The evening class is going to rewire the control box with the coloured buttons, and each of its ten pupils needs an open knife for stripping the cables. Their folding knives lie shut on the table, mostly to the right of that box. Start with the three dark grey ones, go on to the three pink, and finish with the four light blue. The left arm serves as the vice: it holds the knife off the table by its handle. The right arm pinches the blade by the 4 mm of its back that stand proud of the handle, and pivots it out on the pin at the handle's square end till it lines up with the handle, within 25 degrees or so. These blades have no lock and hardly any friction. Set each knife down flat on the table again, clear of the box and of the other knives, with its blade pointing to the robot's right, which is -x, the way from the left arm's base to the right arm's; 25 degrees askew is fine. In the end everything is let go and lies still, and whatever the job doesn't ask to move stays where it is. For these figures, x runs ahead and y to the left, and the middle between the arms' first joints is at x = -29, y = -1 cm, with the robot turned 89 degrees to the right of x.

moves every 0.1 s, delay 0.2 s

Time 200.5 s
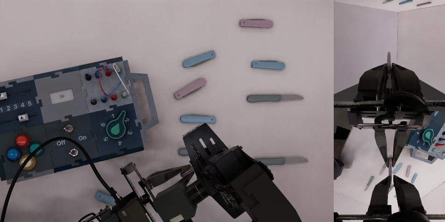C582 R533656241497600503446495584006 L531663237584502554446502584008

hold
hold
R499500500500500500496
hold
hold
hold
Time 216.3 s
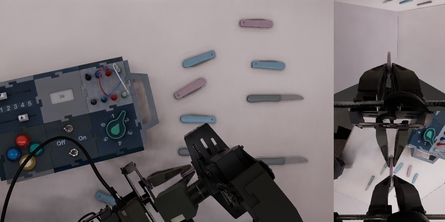C582 R534657241497600502446497584005 L531663237584501554446501584008

R498501499
R498501498
R499501499500500500496
hold
hold
hold
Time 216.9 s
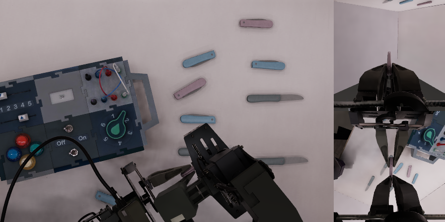C582 R534657241497600502446497584002 L531663237584501554446501584008

hold
R499500499500500500508
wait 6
R502497501
R505493503502500501500
R512489507504500502500
R518485511505500502500
R525487515505501502500
R530490518505501500508
R533496520504502499500
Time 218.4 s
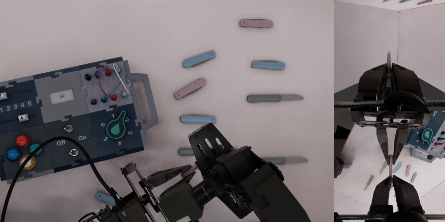C582 R535654242495600504446494584003 L531662237584501554446501584008

R534502520503502498500
R531508518500502497500 L500497501
R529514516498502497508 L500496501
R525520513496501496500 L500496500
R520523511495501497500 L500496500
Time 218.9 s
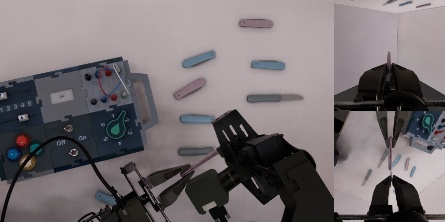C582 R545655248495600507446492584004 L531664237584503554446501584008

R512516506496500498500 L501496500
R508514504496501498500 L501496500
R506516501495500498500 L501496500
R506516502495500499500 L501496500
R506511502497501499500 L501497500
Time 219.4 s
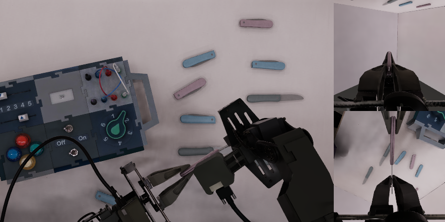C582 R550662251499600500446499584003 L531664237584503554446502584008

R504509501497501499500 L501496500
R503507501 L501496500
R502508500497500499500 L501496500
R501509499497500499500 L501496500
R502507500 L501497500
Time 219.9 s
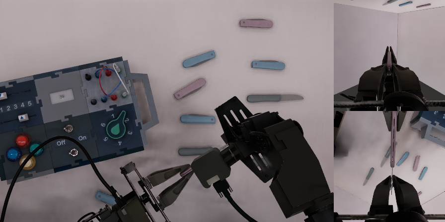C582 R550667252500600496446504584003 L531664237584503554446502584008

R501505500 L501496500
R500506499498501499500 L501496500
R501505499498500499528 L501497499
R501503499499500500528 L501497500
R502500500500500500517 L501497499
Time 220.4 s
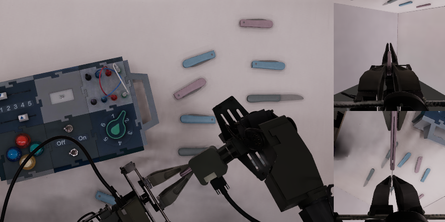C582 R550670251501600493446506584008 L530664237584503554446502584008

L500497500
L500497500
L500497500
L501497500
L501497500
L501497499
L500497500
L501498499
L501497500
L500497500
L501497499
L501497499
L501497499
L501498500
L501497500
L500497501
L500497501
L501498499
L501498500
L501498500
L500498500
L501498500
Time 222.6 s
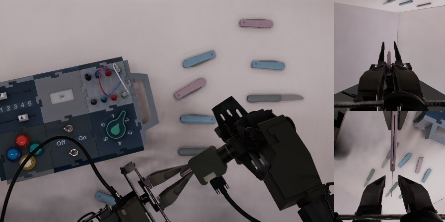C582 R550670251502600493446507584030 L531663237584502554446502584008

L500498500
L500498500
hold
L500498500
L500497500
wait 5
R497490499502500501517
R495479498505500501517
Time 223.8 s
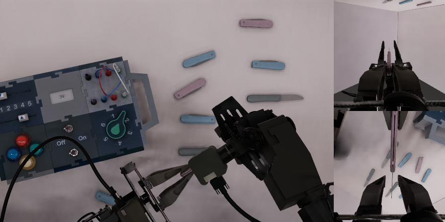C582 R550670251502600493446507584030 L531663237584501554446502584008

R486471494507500502510 L501501500482500490493
R478469490508501503500 L500500500465500480493
R479477492506500502500 L500501500469500483493
R478487489 L500500500469500482493
R478495488 L501500500466500481493
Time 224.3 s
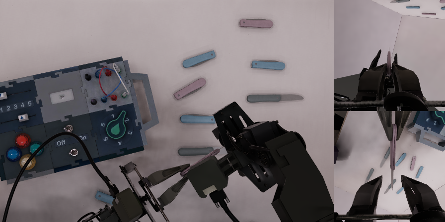C582 R546660249499600501447498585046 L531663237584502554449530580008

R477497488 L500501500467500482493
R481502490498499500500 L500501500469500483493
R486506493497499499500 L501501499471500484493
R489509494496500498500 L500500500474500486493
R490510496496500498500 L501501499479500488493
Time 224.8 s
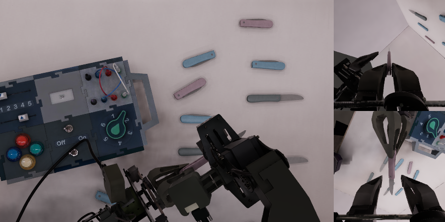C582 R539658244498600502446497584046 L531662237585501553466578553008

R493508497497500499500 L501500499485500491493
R494507498 L501501499481501489493
R494509498497500499500 L501502499474501486493
R494511497496500498500 L501502498470501483493
R495510497497500498500 L501501499477500487493
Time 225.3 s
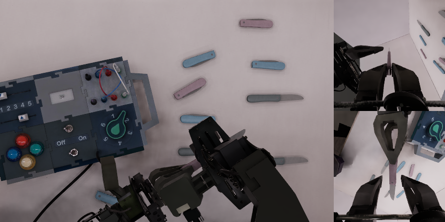C582 R537660243499600499446500584046 L530662237585501552485596523008

R495506499 L500502499488500494493
R497504499 L500502500496500498493
R497504499 L500502499
R497504499
R497503499 L501502499
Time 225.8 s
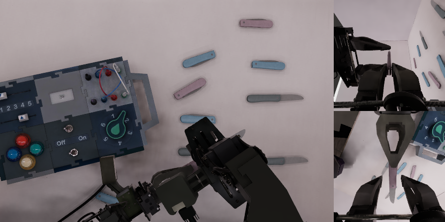C582 R536662242501600497447503584046 L530662237585500552500600499008

R497503499 L500503499
R497504499 L501501499
R497503499 L501503498
R497503499 L501502499
R498502499 L500503499
R498502500 L500503499
R498501500 L500503499
R498501500 L501502499
R499501500 L501502499
R498502500
R498502500 L501502499
R498502500 L500503499
R498501500 L501502499
R499501500 L501503498
R498502500 L501502499
R498501500 L501502499
R499501500 L500504499
R499501500 L501502499
R498502500 L501503498
R498501500 L501503498
R497500499501501501488 L501502499
R495498499503501502488 L501502499
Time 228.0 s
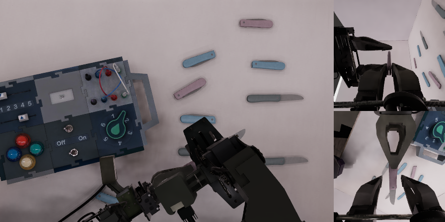C582 R536663242501600497447503584046 L530661238585500552501600499008

R496498498502501502460 L500503499
R497499497501500501465 L501502499
R498500498500500501479 L501502499
R498500498500500500482 L500503500
R498500498500500500482 L500503500
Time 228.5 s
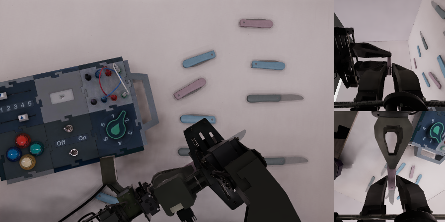C582 R535662242499600499447500585019 L531661237585500552501600499008

R498499498500500500482
R499500498 L500503500500500501523
R498499499 L500503500499500501523
R498500499 L500502500500500501517
R498499499 L500502500
R498500498
R498500498
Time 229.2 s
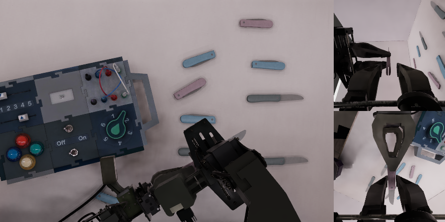C582 R535662242500600499448500585019 L531662237585500552500600499029

R498500499
R506500503 L500500500500500500515
R514501507 L500502500500500500515
R523504510 L487502493500500500509
R528506512 L474504485
R528507512 L467504481
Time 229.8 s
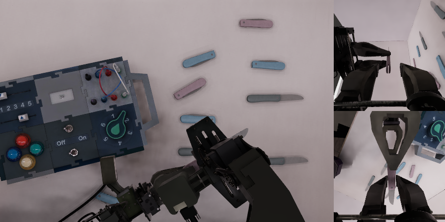C582 R537663244500600499447501585019 L530662237585500552500600499043

R532510512500504500490 L478500487
R535514512500507500490 L489498495
R536516512499509500490 L497498498
R537519511499510500490 L498498499
R536521511499510500490 L499498499
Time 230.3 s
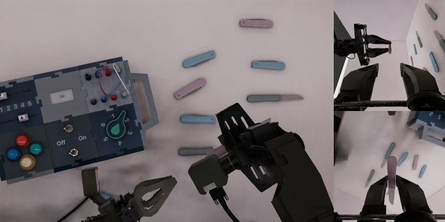C582 R551666250499600500452499588019 L522664232585501552500600499044

R535521510499509500490 L499498499
R534523509498509500490 L499498499
R534524509499509500490 L499498500
R534525508499510500490
R532527507499510500490
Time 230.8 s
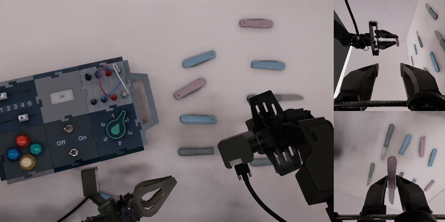C582 R566674256499600500465499594019 L522663232585500552500600499044

R531529507499510500490
R530529507499509500490 L499499498
R528532506499509500490
R526534506499509500490
R523534506499509500490
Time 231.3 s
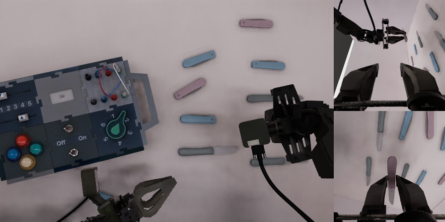C582 R579685261499600500480500598019 L522663232585500552500600499044

R520534506500510500490
R515531506501510500490
R511527506501509500490
R506517505501506500490
R504514504501503500490
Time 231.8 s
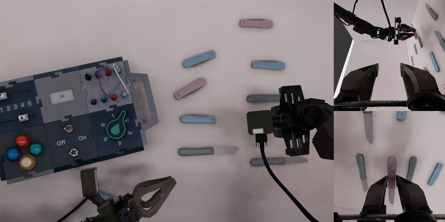C582 R588699263499600499493501600019 L522663232585500552500600499044

R503513503
R503513503
R503512502
R503510502
R502508501
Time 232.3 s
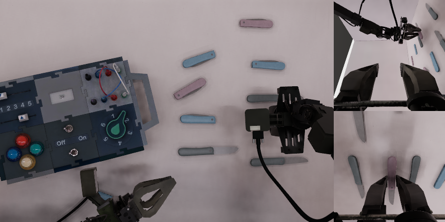C582 R589706264498600499496500600019 L522663232585500552500600499044

R502508501
R502509501
R502508501
R502504502
R502502502
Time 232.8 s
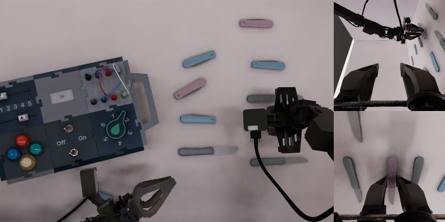C582 R589710264498600500497500600019 L522663232585500552500600499044

R502500501
R501500502
R502500501
R502500501
hold
R502500501
R501500502
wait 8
R501500499499500500518
R500500500500500500518
R500500501500500500515
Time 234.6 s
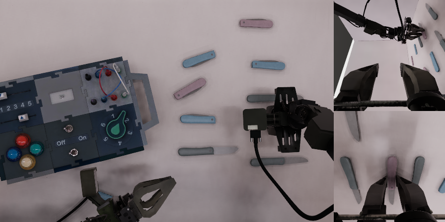C582 R590711265499600500497500600020 L522663232585500552500600499044

hold
hold
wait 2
R499488500
R500476500
R493463504501508499500
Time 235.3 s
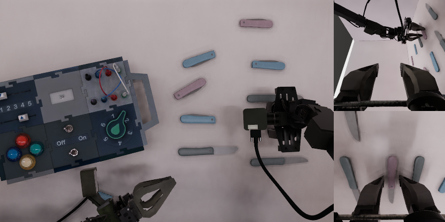C582 R590711265499600499497501600036 L522663232585500552500600499044

R486458508501517499500
R473465513501518500525
R464472516501516500525
R463478516502513500514
R462482517502513500500
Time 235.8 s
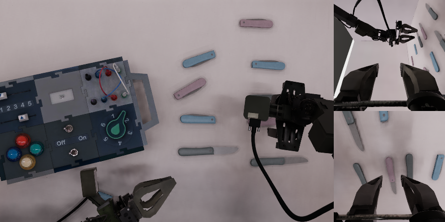C582 R585699266499600498517502598052 L522663232585500552500600499044

R461485518502514500500
R460488518502514500500
R459493517501513500500
R458496517501514500500
R459498516500513500500
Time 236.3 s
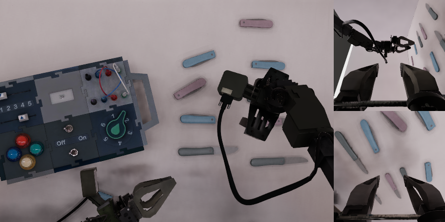C582 R569693272499600500541501591060 L522663232585500552500600499044

R459500515500513500500
R458502515501514500500
R459502516501514500500
R459504516501516500500
R459506517501517501500
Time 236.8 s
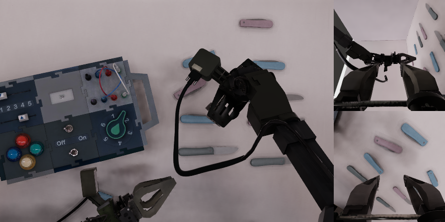C582 R553694278499600499562501578060 L522663232585500552500600499044

R470505512501512501500
R474507510501513500500
R477510510501518500500
R482506507501536500500
R488501505502551500500
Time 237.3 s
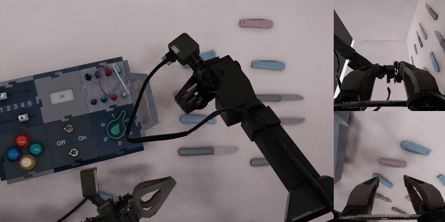C582 R541698283499600499580501560060 L522663232585500552500600499044

R493496504502559500500
R496497503502561500500
R496496502502561500500
R495496502502561500500
R496496502501561500500
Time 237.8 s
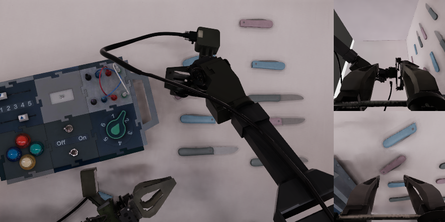C582 R539700282500600500597500477060 L522663231585500552500600499044

R496497501501561500500
R496505502501538500500
R496513502502514500500
R496515503
R497513502
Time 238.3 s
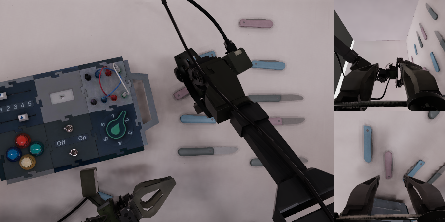C582 R539701281500600500548500412060 L522663231585500552500600499044

R497511500
R497509499
R498508499
R499507499
R498507498
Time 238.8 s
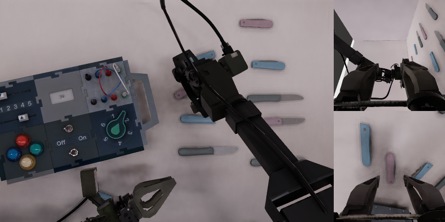C582 R539707282500600501547501412060 L522663231585500552500600499044

R498507499
R498505498
R498503498
R498500499
R499499498
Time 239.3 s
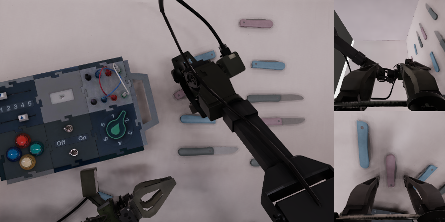C582 R539710282500600501548501412060 L522663231585500552500600499044

R499499498
R498499499
R499499498
R498498498
R499499498
R498498499
R498498499
R498498498
R498498499
R499498498
R498498499
R499499498
R498498499
R498498499
R499498498
R498498499
R499498498
R498498499
R498498498
R498498499
R499499498
R498498498
R499499498
R499501498
R499502498
R499503498
R499501499500499500460
R499501498499499500460
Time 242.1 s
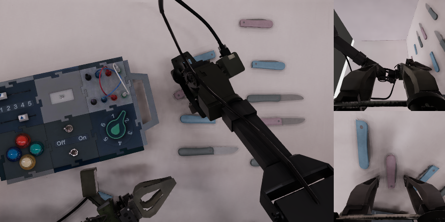C582 R539711282500600502548502412060 L522663232585500552500600499044

R499499497500499500460
R499499498500499500472
R498499497500499500480
R499499497500499499480
R499499497500499499480
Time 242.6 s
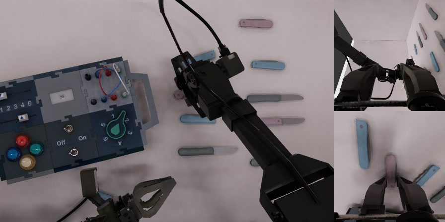C582 R538711282499600502547502412022 L522663232585500552500600499044

R500489496
R500478496
R499462493500490500490
R498448494502481500490
R496440487502477501490
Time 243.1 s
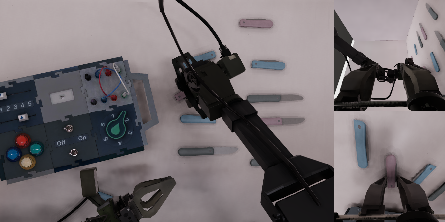C582 R539709281500600500548500412022 L522663232585500552500600499044

R496437481502476501490
R495438474502475500490
R496441468502475500490
R496446463502475500490
R496450459501475500490
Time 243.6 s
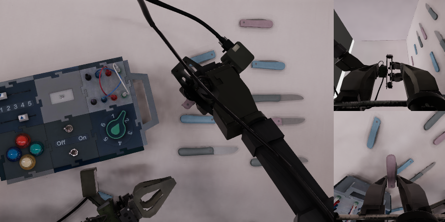C582 R539686274500600500574500433022 L522663232585500552500600499044

R496456454501475500490
R496461451501475500490
R497472458501478500490
R498482467501482500490
R499490474500486500490
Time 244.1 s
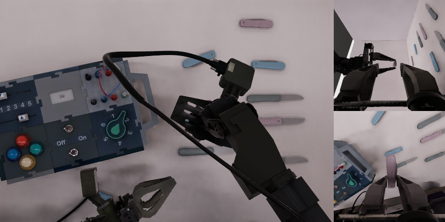C582 R539668257499600501593501464022 L522663232585500552500600499044

R499492480501488500490
R499495487501492500490
R498497489500492500490
R499497489500491500490
R499498488500490500490
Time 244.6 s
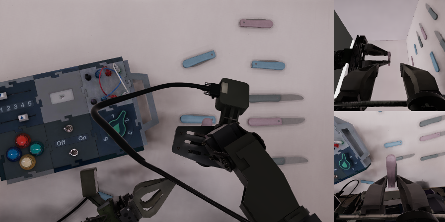C582 R539664249499600501598501480022 L522663232585500552500600499044

R499498489501491500490
R499499489500491500490
R498498489500491500490
R498499491500493500490
R498499494501475500490
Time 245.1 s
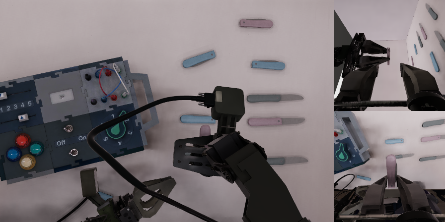C582 R539663245499600501600501491022 L522663232585500552500600499044

R499500496501456500490
R499500498501445500490
R499500498500443500490
R499500498500443500490
R499499499500443500490
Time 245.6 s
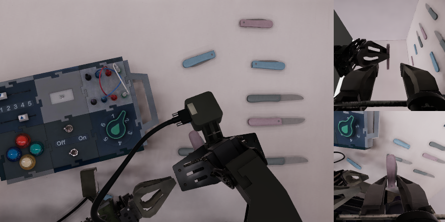C582 R538663244498600500590501544022 L522663232585500552500600499044

R498499499500443500490
R498500498500444500490
R498500499500444501490
R498499499500443501490
R498500499500443501490
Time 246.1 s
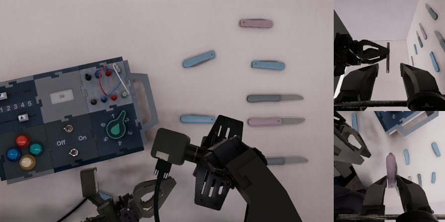C582 R536663244499600499520501598022 L522663232585500552500600499044

R498499499501444500490
R497499499501465501490
R497500499500485500490
R498499498500496500490
R498500498
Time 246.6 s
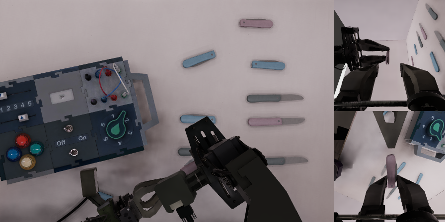C582 R536663243500600499449500586022 L522663232585500552500600499044

R498500498
R498500498
R498500498
R498500498
R498500498
R499500498
R499500498
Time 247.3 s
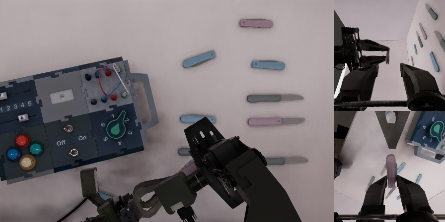C582 R535663243500600499448500585022 L522663232585500552500600499044

R499500498
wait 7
R499500502501500501490 L503498502
R498500504 L506497504
R499501503 L514496509
R499500502 L522493513
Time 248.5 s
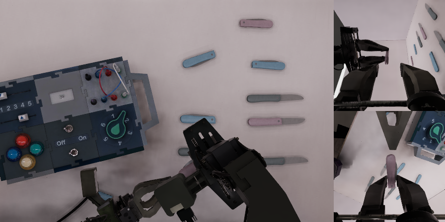C582 R535663243499600500447500585022 L522663232585501552500600498044

R500500503 L522495513
R500501503 L518496511
R500501502 L513499507500500500486
L509500505500500500486
L505500504500500500462
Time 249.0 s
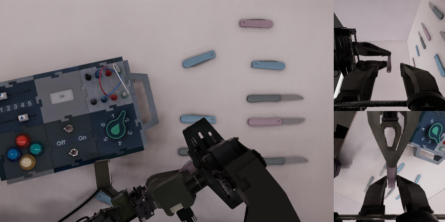C582 R535663243499600500447499584022 L528662236585501552500600499042

L503500503500500500469
L503499502500500499483
L503499501500500499493
L503500501500500500493
L503500502500500500493
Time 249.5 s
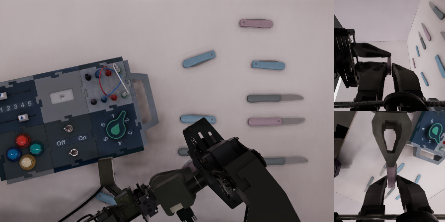C582 R535663243499600500446499584022 L530662236585501552500600498008

R499500501501500500520 L502499502
R499499501501500501520 L503498502
R499499501501500501516 L503499501
L503499501
L502499502
L502498502
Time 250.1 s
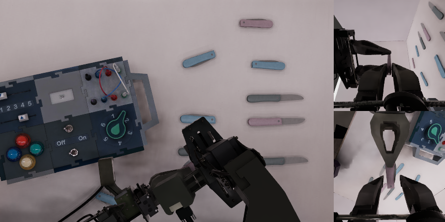C582 R534663243498600500447499585040 L530662236585501552499600498008

L503498501
R500492499501500500500 L503498502520500510493
R500485498503500501500 L502498501540500521493
R498478496504500502500 L502499502547500526493
R497477496504500502500 L502498502541500523493
R496479495503500502500 L502499502533500518493
R496486497 L502498502520500510493
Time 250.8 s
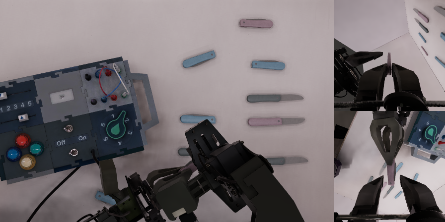C582 R534659242496600503446496584040 L530663236585502552473587540008

R496489498502500501500 L502498502523500512493
R496490497503501501500 L502498502529500516493
R496489497503500502500 L503498501531500517493
R497491498 L502499501521500511493
R498499499500500500468 L502499502529500516493
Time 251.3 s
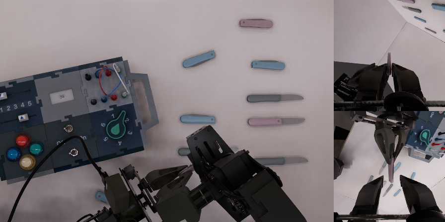C582 R533653241494600506447492584040 L530663236585502553454552571008

R498503499499500499468 L502499502542500523493
R498504500499500499480 L503499502531500517493
R499505499 L502500501512500506493
R499506500498500499500 L502498502
R499506500 L502498502
